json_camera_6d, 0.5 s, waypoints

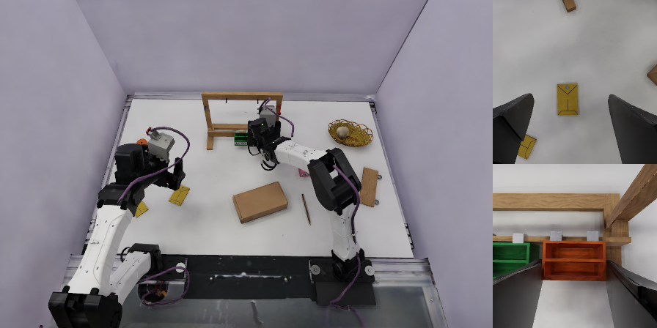R 64 -108 1097, 1 -44 90, 100 3 0, 64. L -241 17 880, 33 -36 87, 91 36 -20, 87. Camera 974, 1 -50 -87
{"right": {"position": [0.064, -0.108, 1.097], "rotation": [0.026, -0.899, -0.438, 1.000, 0.027, 0.004], "gripper": 0.064}, "left": {"position": [-0.241, 0.017, 0.880], "rotation": [0.238, -0.864, -0.443, 0.912, 0.356, -0.205], "gripper": 0.087}}

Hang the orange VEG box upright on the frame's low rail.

{"right": {"position": [0.068, -0.102, 1.102], "rotation": [0.023, -0.904, -0.427, 1.000, 0.027, -0.003], "gripper": 0.050}, "left": {"position": [-0.241, 0.017, 0.880], "rotation": [0.238, -0.864, -0.443, 0.912, 0.356, -0.205], "gripper": 0.087}}
